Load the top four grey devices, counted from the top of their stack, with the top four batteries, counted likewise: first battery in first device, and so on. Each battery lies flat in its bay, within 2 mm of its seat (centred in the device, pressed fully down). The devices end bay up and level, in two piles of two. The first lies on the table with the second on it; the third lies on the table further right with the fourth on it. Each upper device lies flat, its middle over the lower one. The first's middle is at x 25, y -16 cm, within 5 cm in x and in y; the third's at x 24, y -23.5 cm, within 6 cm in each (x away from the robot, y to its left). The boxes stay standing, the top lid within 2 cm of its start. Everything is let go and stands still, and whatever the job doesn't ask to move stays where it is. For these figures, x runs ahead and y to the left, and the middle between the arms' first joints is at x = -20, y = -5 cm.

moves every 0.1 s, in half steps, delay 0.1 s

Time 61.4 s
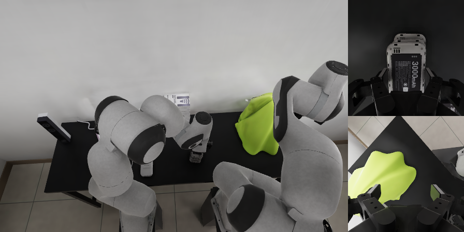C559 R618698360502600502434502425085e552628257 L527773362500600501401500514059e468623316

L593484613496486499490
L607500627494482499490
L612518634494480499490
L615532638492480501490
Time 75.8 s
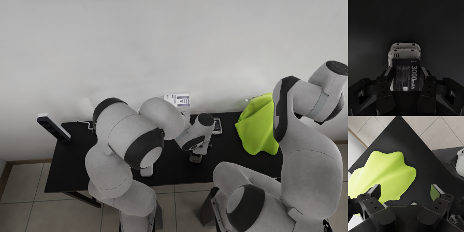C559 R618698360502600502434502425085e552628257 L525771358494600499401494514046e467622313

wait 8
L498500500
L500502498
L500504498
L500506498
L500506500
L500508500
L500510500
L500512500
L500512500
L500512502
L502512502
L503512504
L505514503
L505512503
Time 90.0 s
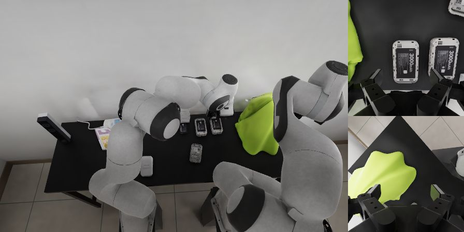C559 R618698360502600502434502425085e552628257 L558761402500600499400499494080e478639338

hold
L502504502
L503504504
L503504504
L503504504
L503502504
L503502504
L505502503
L505502503
L505502503
L505502503
L505502503
L503502504
L503504504
L503504504
L502502502
hold
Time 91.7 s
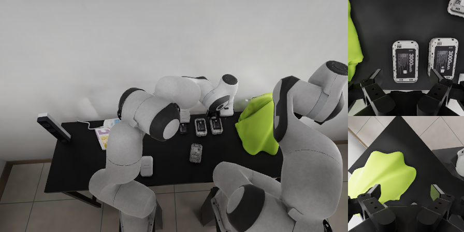C559 R618698360502600502434502425085e552628257 L558761402500600500400500494080e478638337

hold
hold
hold
hold
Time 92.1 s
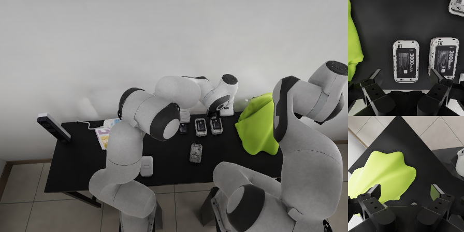C559 R618698360502600502434502425085e552628257 L558761402500600500400500494080e478639337

hold
hold
hold
hold
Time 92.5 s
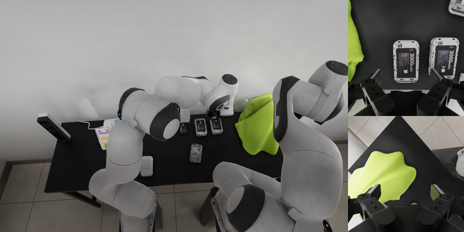C559 R618698360502600502434502425085e552628257 L558761402500600500400500494080e478639337

done
